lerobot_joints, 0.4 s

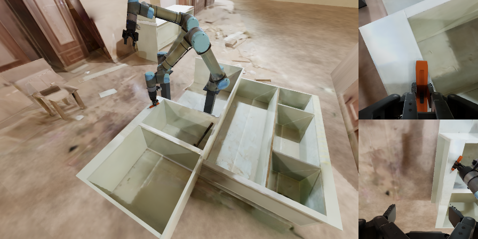R joints 44 -128 111 -95 -70 -41, 371 -363 881, 48 1 -87, 1 100 2, 87. L joints 38 -55 100 -136 -90 -30, 481 -104 434, 0 0 -100, 37 93 0, 20. Camera 1253 590 1354, -58 -32 -75, -48 88 0
{"right_j1.pos": 44.1, "right_j2.pos": -127.6, "right_j3.pos": 111.0, "right_j4.pos": -94.7, "right_j5.pos": -69.6, "right_j6.pos": -40.6, "right_grip.pos": 99, "left_j1.pos": 37.7, "left_j2.pos": -55.4, "left_j3.pos": 100.5, "left_j4.pos": -135.8, "left_j5.pos": -90.4, "left_j6.pos": -29.8, "left_grip.pos": 22}

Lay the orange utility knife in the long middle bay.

{"right_j1.pos": 44.1, "right_j2.pos": -127.6, "right_j3.pos": 111.0, "right_j4.pos": -94.7, "right_j5.pos": -69.6, "right_j6.pos": -40.6, "right_grip.pos": 100, "left_j1.pos": 37.6, "left_j2.pos": -59.9, "left_j3.pos": 99.0, "left_j4.pos": -129.9, "left_j5.pos": -90.4, "left_j6.pos": -29.9, "left_grip.pos": 0}
